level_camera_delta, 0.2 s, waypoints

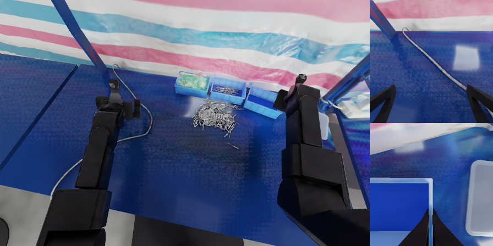R 400 546 393, 19 91 37, 90 0 -44, 3. L -233 507 393, -6 52 85, 99 13 -1, 99. Base. Camera 584, 1 86 50, 100 -1 0

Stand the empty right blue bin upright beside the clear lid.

R502497499500500500497 L500500500 B500500500
